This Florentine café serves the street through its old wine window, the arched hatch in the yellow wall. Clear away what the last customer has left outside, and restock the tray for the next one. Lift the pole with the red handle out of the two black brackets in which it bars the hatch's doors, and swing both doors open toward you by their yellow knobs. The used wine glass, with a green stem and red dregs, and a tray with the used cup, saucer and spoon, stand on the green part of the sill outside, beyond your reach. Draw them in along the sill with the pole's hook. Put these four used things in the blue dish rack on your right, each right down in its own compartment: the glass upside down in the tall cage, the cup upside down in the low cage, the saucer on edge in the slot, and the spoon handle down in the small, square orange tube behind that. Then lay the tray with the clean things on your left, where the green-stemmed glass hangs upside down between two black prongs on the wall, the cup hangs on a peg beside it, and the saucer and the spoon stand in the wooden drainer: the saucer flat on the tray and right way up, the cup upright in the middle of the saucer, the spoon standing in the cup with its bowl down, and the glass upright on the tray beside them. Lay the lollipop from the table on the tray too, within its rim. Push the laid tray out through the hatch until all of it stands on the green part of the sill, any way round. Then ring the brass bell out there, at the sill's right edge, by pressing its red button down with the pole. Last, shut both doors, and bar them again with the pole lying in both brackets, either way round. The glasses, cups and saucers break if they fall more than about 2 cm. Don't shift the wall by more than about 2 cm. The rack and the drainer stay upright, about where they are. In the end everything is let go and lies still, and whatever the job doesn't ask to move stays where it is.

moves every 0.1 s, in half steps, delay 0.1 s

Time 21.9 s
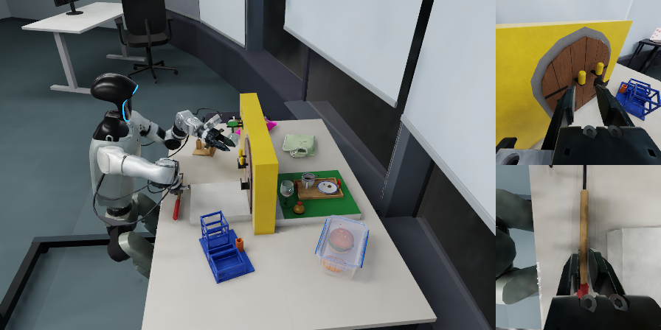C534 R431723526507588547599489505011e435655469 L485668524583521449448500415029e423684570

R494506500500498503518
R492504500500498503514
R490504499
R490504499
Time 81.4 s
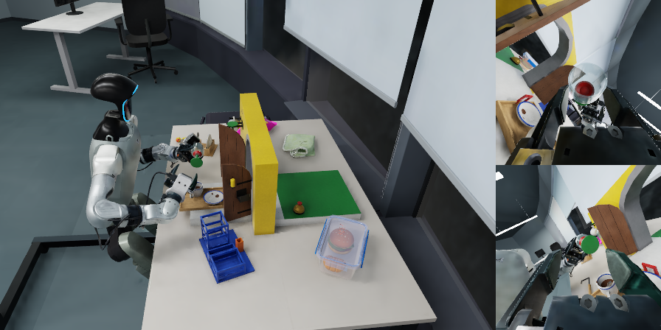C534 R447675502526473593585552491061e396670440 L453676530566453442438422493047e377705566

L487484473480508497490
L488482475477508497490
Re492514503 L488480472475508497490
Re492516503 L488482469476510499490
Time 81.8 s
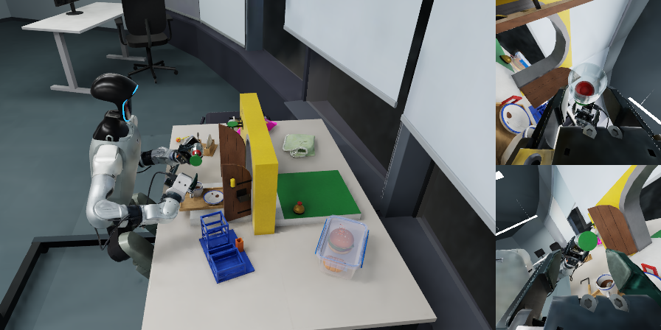C534 R447675502526473593585552491061e396670440 L453675529566447447438422502047e376706562

L487484473482510499490
L488486477489508497490
L487488482493508496490
L489488483493508496490
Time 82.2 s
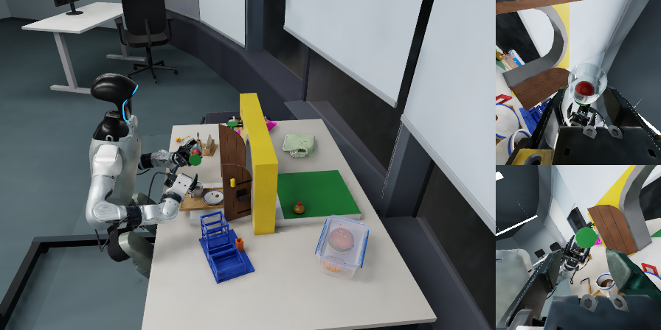C534 R447675502526473593585552491061e395672440 L452674528566444450438422507047e376706559

L489490483496508496490
L489490483497506497490
L490490487497506497490
L493490490
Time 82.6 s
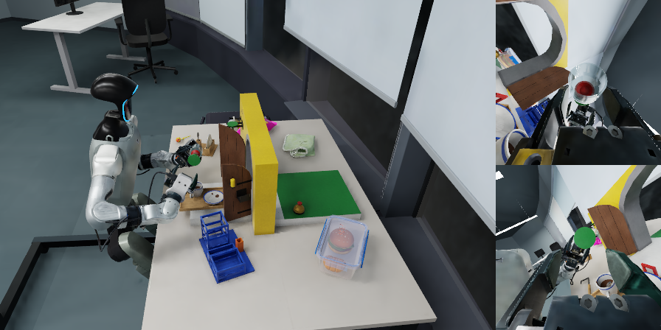C534 R447675502526473593585552491061e395672440 L451673526564443449438422509047e376706559

L497494494
L497496497
hold
hold
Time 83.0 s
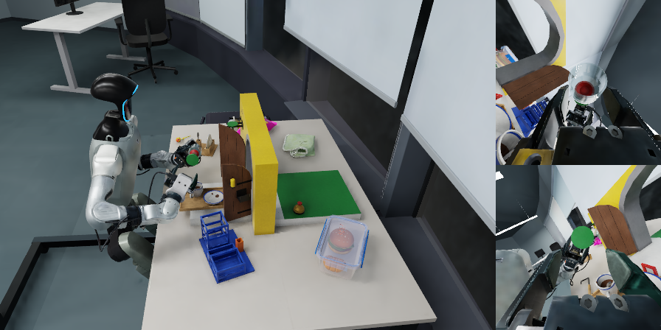C534 R447675502526473593585552491061e396672440 L451673526563442449437423510047e376706559

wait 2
R504492516500500506500
R509486528499500510500
R510480535500498511500
R507488521501498510500
R504492518
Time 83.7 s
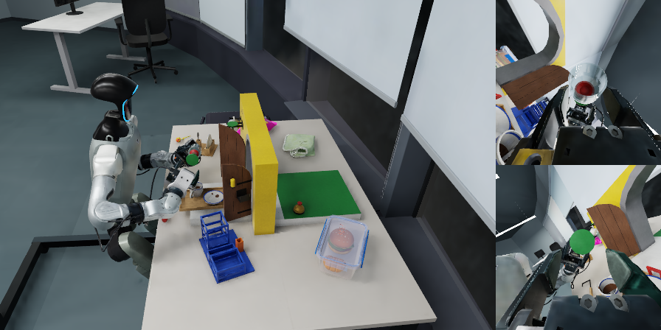C534 R448673507527476593583555491061e397672441 L451673526563442449437423510047e376706559

R504494518e504518507
R504490521e506522508
R503492514
R502494513
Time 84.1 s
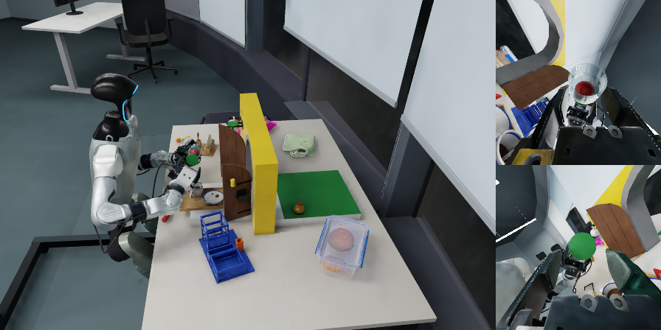C534 R449673509528475593581558491061e398674442 L451673526563442449437423510047e376706559

R502492513
R503492517
R502494518
R500496514500498500460
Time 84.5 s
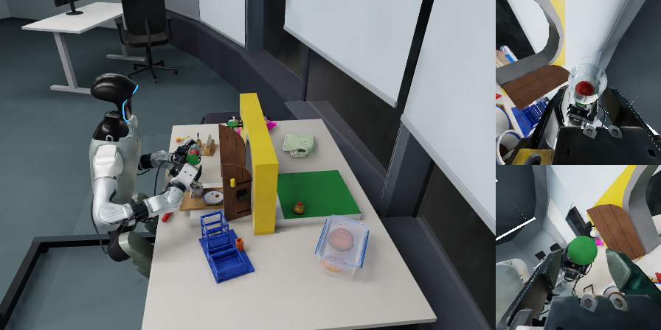C534 R450672511528475593582557491061e399675442 L451673526563442449437423510047e376706559

R499498507500498500460
R497498503500498500460
R497498503501498499460
R497498503501498499460e499508504
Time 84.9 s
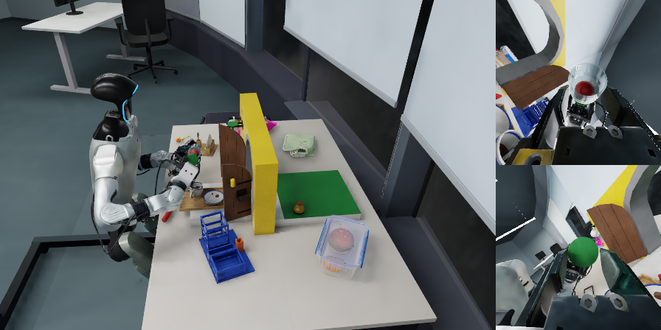C534 R450672512527476593582557491044e400676443 L451673526563442449437423510047e376706559

R497498503500498500460
R497498503
hold
hold
